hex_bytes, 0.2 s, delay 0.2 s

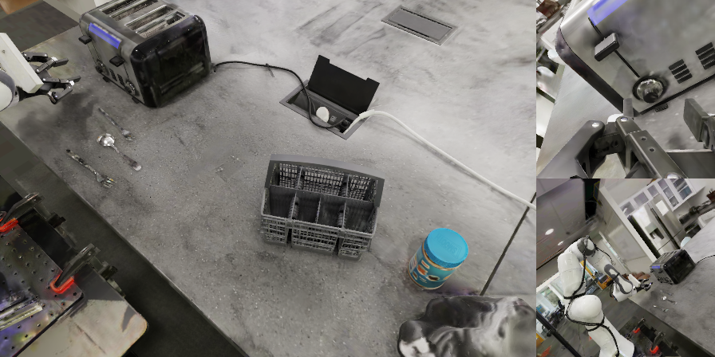R -527 648 853, 49 33 81, 57 59 -58, 51. Camera 750, 0 80 60, 100 0 0

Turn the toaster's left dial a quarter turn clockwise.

done
